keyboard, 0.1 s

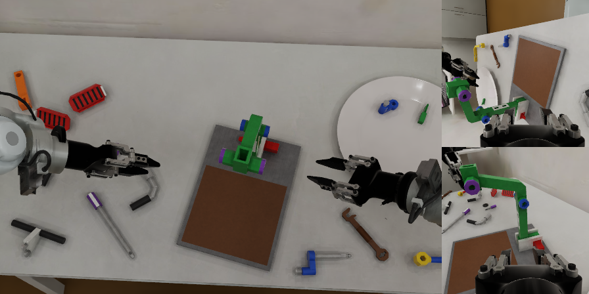R 186 948 386, -75 51 42, 52 6 85, 39. L -137 926 382, 79 61 9, -61 79 -1, 43. Camera 1092, 0 91 42, 100 0 0

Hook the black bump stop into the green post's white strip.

R> d5 r9 s10 e2 j1 L> a11 f3 s4 i1 e1 j2 x1
